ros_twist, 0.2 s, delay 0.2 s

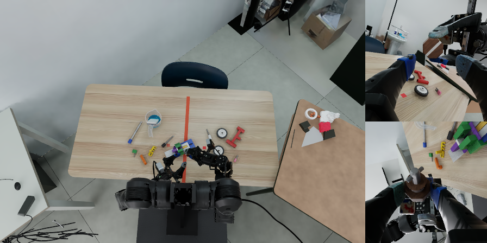R 208 -20 206, 35 80 -48, -26 -41 -87, 31. L 179 12 189, 64 -66 39, -77 -50 40, 53. Camera -41 -6 1324, 35 1 -94, 2 -100 -1

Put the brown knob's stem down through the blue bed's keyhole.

right_twist: {linear: {x: 0.000, y: 0.000, z: 0.000}, angular: {x: 0.00, y: 0.00, z: 0.00}}
right_gripper: {position: 0.000}
left_twist: {linear: {x: 0.021, y: -0.020, z: 0.010}, angular: {x: 0.00, y: 0.00, z: 0.00}}
left_gripper: {position: 0.054}
